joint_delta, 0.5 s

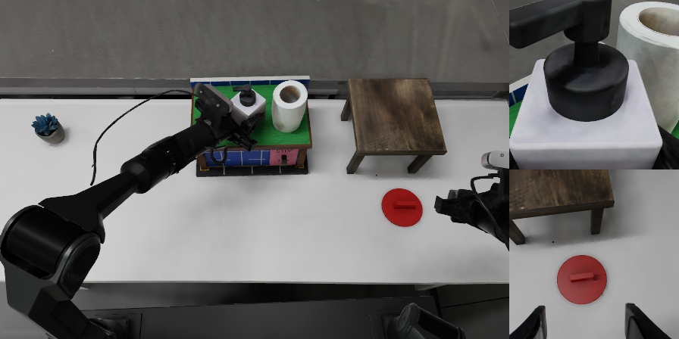R joints -31 46 -54 14 66 -22, 202 -358 283, 59 -10 -80, -17 -99 0, 45. L joints -28 107 -63 46 -26 -39, 441 11 202, 67 -66 -34, -70 -72 1, 54. Camera 3 5 849, 42 -1 -91, -2 -100 0

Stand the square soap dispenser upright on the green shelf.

R500500500500500500501 L500514488499495508459
